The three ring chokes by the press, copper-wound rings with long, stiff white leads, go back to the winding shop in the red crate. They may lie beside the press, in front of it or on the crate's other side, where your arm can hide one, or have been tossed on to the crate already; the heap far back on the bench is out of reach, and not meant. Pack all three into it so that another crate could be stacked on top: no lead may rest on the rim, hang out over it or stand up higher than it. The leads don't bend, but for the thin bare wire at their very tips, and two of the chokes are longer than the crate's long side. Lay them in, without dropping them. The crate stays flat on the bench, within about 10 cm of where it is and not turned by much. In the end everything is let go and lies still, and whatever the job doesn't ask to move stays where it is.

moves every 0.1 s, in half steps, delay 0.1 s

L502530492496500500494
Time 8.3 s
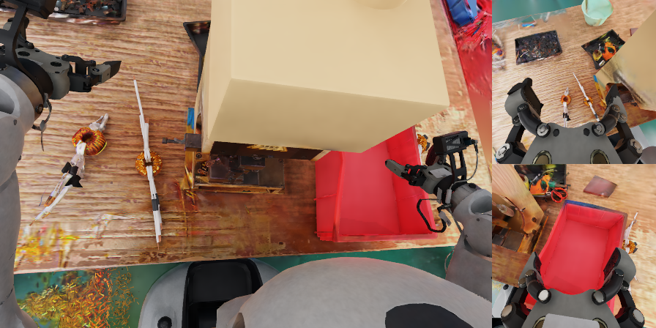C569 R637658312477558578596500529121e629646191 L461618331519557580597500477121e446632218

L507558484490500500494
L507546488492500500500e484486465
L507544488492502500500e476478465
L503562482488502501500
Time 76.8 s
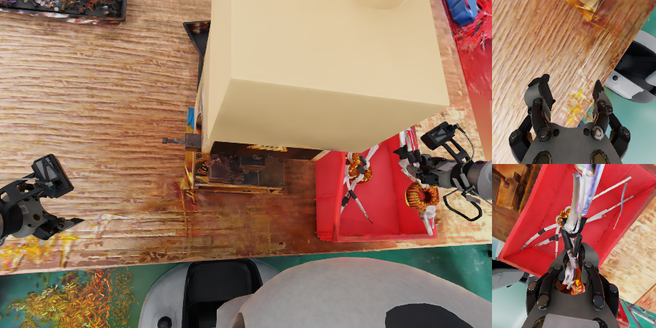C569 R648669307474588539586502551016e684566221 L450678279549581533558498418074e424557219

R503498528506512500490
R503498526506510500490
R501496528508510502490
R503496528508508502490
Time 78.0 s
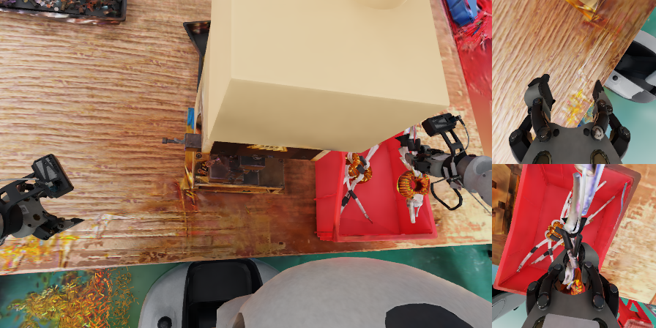C569 R652672316484585550595500531016e685573224 L450678279549581533558498418074e424557219

R500490510
R500490510
R500490510
R500492508
R500494506
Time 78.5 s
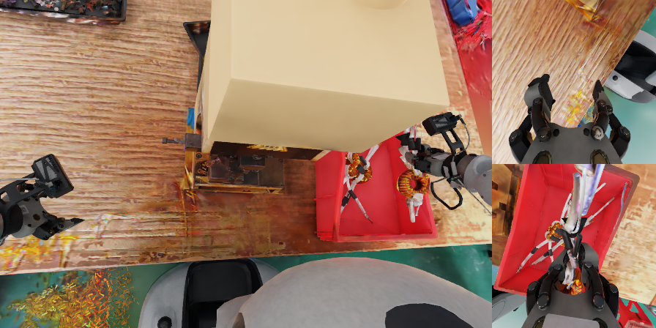C569 R651672316484585551595500531016e685573224 L450678279549581533558498418074e424557219

R500496504
hold
hold
hold
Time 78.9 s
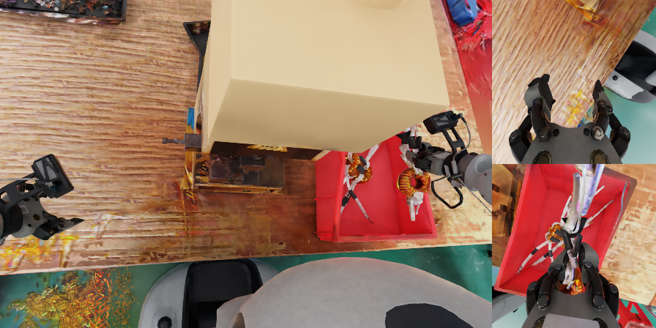C569 R651671317484584551595499531016e685573224 L450678279549581533558498418074e424557219

hold
R502530496498504496490
R506558490496510492490
R499578486494508498490
R492580490
R496576494498502500490
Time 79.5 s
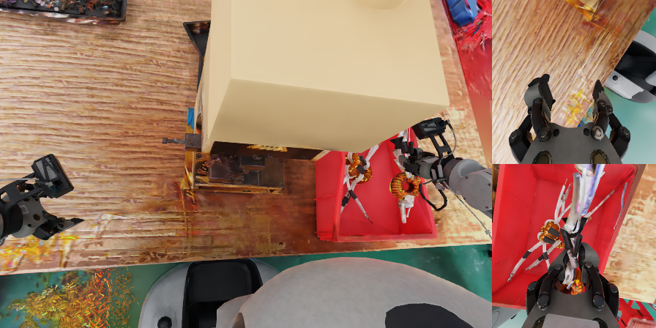C569 R653682316489585551596496527016e685581226 L450678279549581533558498418074e424557219

R496576494
R494574494
R494564494
R494552494
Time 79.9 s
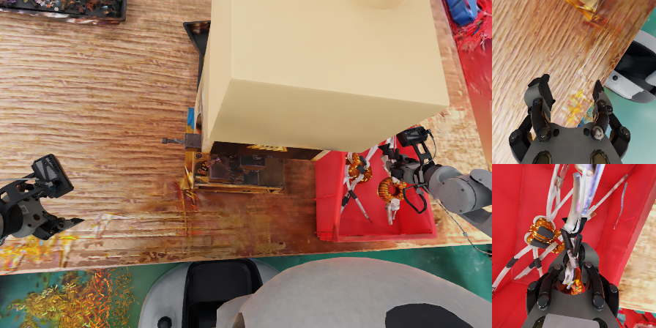C569 R653694316491586551596495526016e685590228 L450678279549581533558498418074e424557219

R494542496
R496536496
R494526496
R496522496
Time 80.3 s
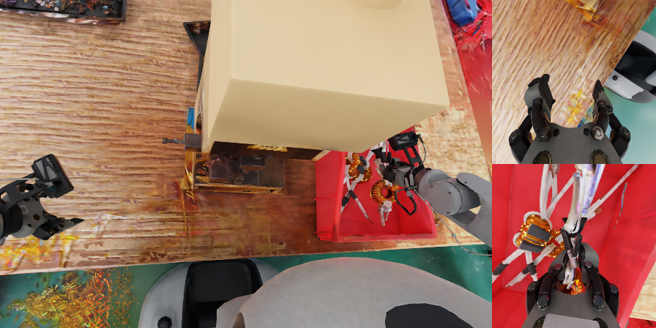C569 R653703316490586551596496526016e683597229 L450678279549581533558498418074e424557219

R496520496
R496520496
R494518496
R496516496
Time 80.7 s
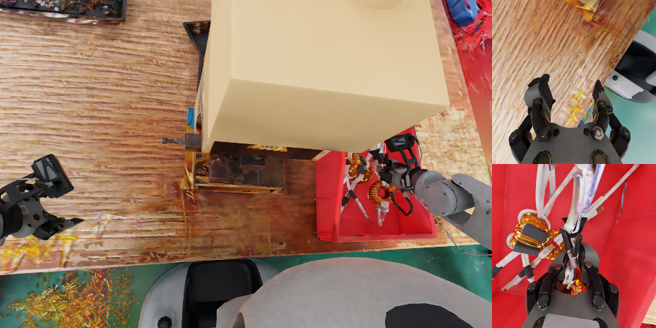C569 R653705316490586551597496526016e683599230 L450678279549581533558498418074e424557219

R496516496
R496516496
R496510496
R496506496
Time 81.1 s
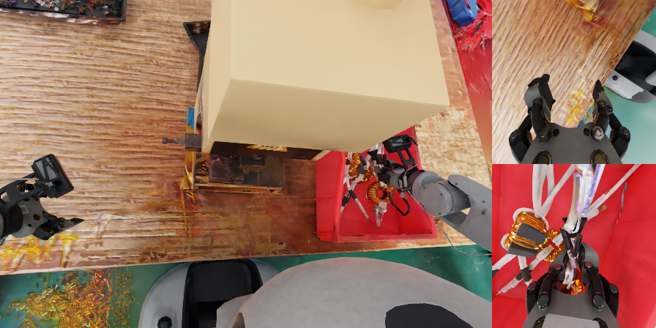C569 R653708316490586551597496526016e682601230 L450678279549581533558498418074e424557219

R496504496
R496504496
R496504496
R496504496
R496504496
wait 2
